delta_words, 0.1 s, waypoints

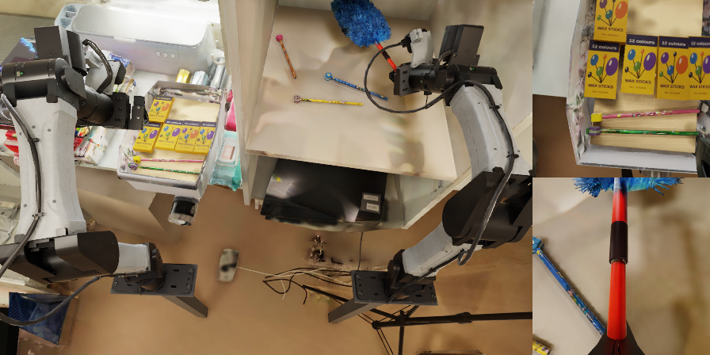R 331 538 610, -28 60 75, 94 2 34, 0. L -305 518 444, 4 87 50, 100 -1 -5, 98. Camera 825, 1 87 50, 100 -2 0

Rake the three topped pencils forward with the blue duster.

R down 5 away 25 tipaway 2 ccw 7 tipleft 1 L right 0
